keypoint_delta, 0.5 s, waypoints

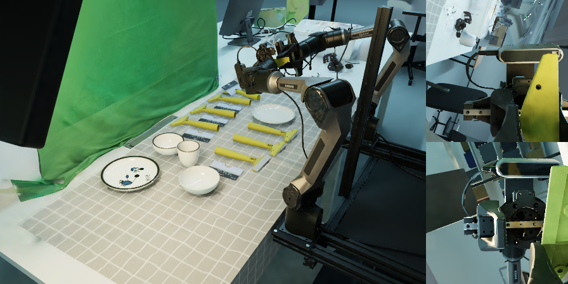R 221 413 1187, -67 7 -74, 29 94 -18, 28. L 191 410 1174, 38 8 92, -26 -95 19, 56. Camera 746, 0 52 86, 100 0 0

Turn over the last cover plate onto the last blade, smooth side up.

R502493499503502499497489502 L507500513498496501499505499
